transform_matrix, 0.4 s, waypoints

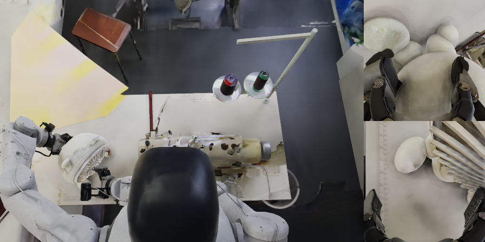R 222 345 76, 23 73 -64, 95 -5 30, 120. L 369 450 92, -8 -54 -84, 66 -65 36, 73. Camera 62 -28 1394, 31 0 -95, -2 -100 0
right matrix: -0.189 0.953 0.235 0.222 0.677 -0.046 0.734 0.345 0.711 0.298 -0.637 0.076; gripper: 0.120
left matrix: 0.745 0.663 -0.075 0.369 0.528 -0.654 -0.541 0.450 -0.408 0.364 -0.837 0.092; gripper: 0.073

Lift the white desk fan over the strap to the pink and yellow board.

right matrix: -0.190 0.953 0.235 0.215 0.669 -0.049 0.741 0.340 0.718 0.298 -0.629 0.082
left matrix: 0.748 0.660 -0.065 0.375 0.531 -0.654 -0.539 0.450 -0.398 0.369 -0.840 0.097; gripper: 0.120
